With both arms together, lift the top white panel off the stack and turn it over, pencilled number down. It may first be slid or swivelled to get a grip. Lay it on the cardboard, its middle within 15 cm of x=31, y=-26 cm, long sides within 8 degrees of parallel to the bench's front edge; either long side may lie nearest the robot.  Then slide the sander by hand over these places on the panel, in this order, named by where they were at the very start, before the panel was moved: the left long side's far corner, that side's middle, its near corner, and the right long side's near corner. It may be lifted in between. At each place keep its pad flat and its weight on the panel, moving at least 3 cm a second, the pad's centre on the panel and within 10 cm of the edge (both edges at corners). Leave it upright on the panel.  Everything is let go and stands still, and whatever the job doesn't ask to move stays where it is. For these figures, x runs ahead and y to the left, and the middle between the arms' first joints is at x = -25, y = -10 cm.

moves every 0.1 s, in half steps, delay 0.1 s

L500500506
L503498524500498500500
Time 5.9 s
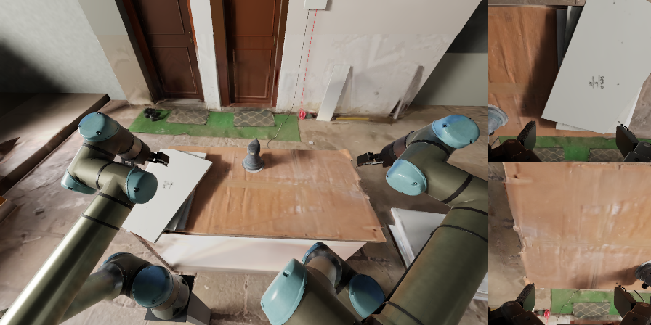C546 R614632370502587549400500504088 L409637379501589545400498505087

L503496552500494500500
L505494584500492500500
L502498612500488500500
L498508638500486498500
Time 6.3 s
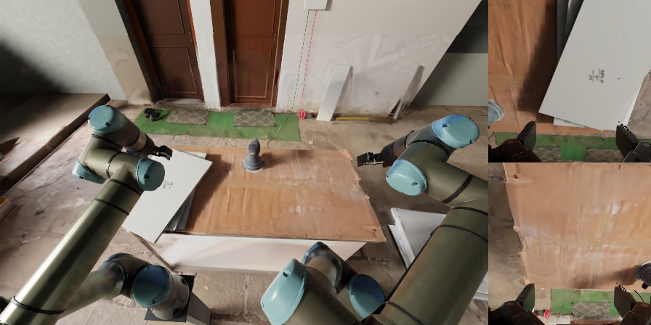C546 R614632370502587549400500504088 L409637392499589545400498501087

L491522660498484498500
L484538677498484498500
L476558691498482500500
L463582698500482500500
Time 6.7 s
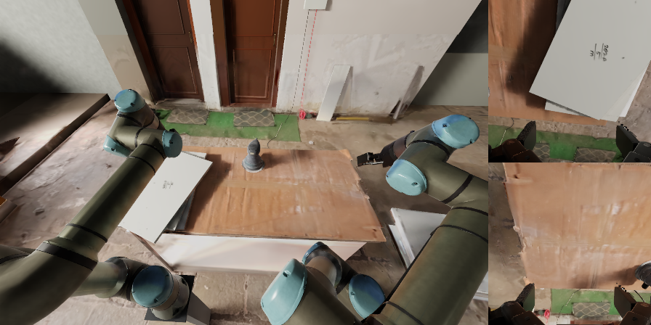C546 R614632370502587549400500504088 L407643423495590544400499491087

L449606700500480500500
L437626695498480498500
L428644684498480498500
L419658668498482498500
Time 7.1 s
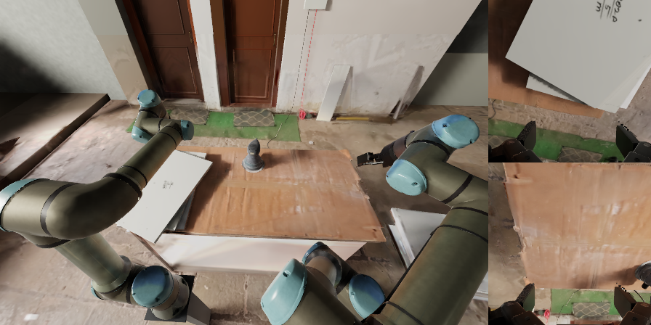C546 R614632370502587549400500504088 L397664458490590542402499479087

L414670648500484498500
L413672625500484498500
L418666604500484500500
L426650580498486500500
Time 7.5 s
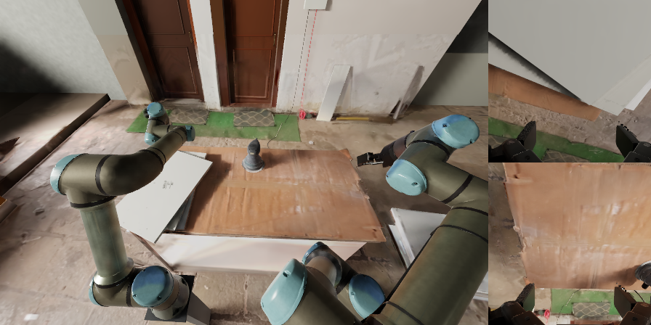C546 R614632370502587549400500504088 L382695482487590541405500469087

L435628561498490500500
L450598541500492498500
L469562524
L487526509
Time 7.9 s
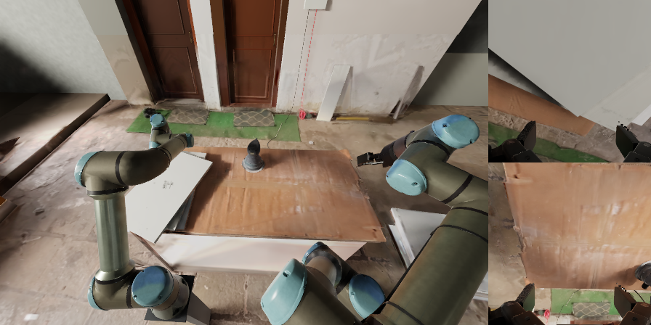C546 R614632370502587549400500504088 L372713490485591539407500464087

L496506504
hold
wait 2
L500512500
L500524500
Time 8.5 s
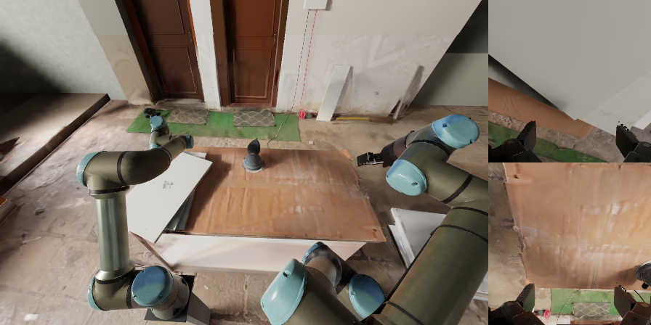C546 R614632370502587549400500504088 L371715491485591539407500464087

L500532498
L502534494
L505534490
L505534488
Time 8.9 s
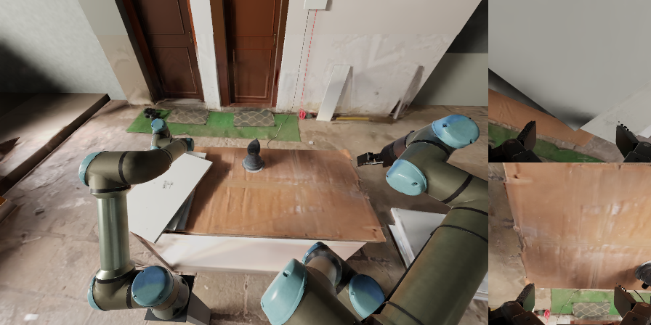C546 R614632370502587549400500504088 L371721490485591540407500464087

L507524482
L509516476
L517506475498502502500
L523498479500504502500
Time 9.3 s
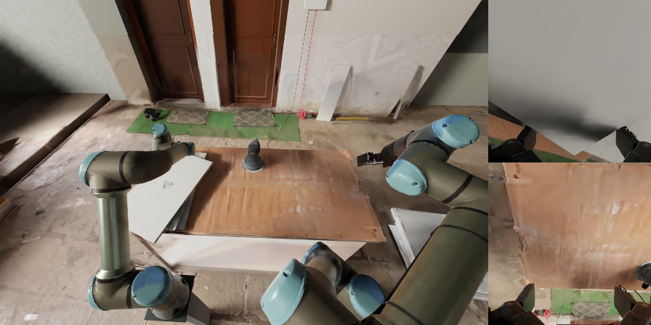C546 R614632370502587549400500504088 L373725487485591539407500464087

L527498477
L527500477500506500500
L529500478500506500500
L529498482500508500500
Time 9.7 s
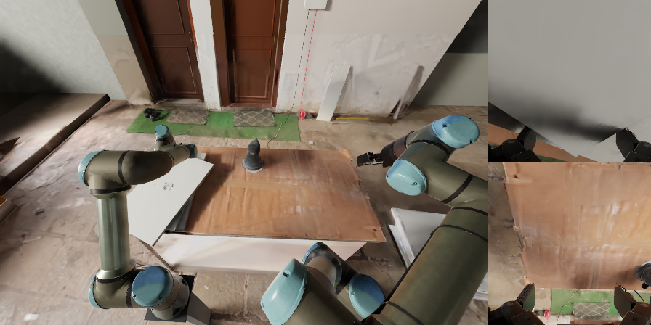C546 R614632370502587549400500504088 L377725483485591540406499467087

L531498482500508500500
L531498484500508500500
L533500482500508500500
L531500480500508500500
